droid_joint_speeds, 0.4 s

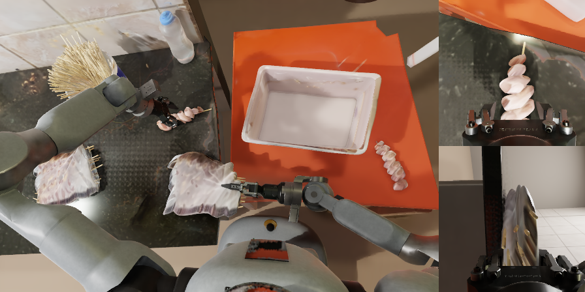R joints -55 52 -36 98 -74 26 22, 245 144 26, 7 100 -1, 1 1 100, 47. L joints 129 36 -53 -87 -67 17 37, 501 326 26, 15 -30 -94, -90 -44 -1, 64. Camera 137 -8 973, 25 18 -95, 5 -98 -17

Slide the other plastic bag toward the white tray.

[0.09, -0.23, 0.16, 0.44, 0.36, 0.06, -0.38, 0.98, -0.58, -0.24, 0.22, -0.18, 0.21, 0.16, 0.32, 0.00]
